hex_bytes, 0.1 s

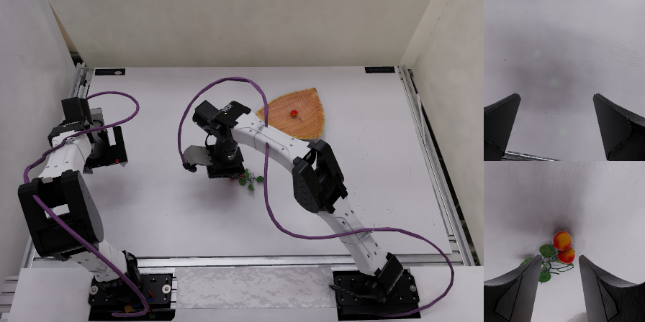R -34 911 505, -19 98 -7, -28 2 96, 43. L -383 871 504, -13 91 40, 96 2 27, 87. Camera 963, 0 86 51, 100 1 0

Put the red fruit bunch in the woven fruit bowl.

7EE80383C8098028087F5800800800800800800012
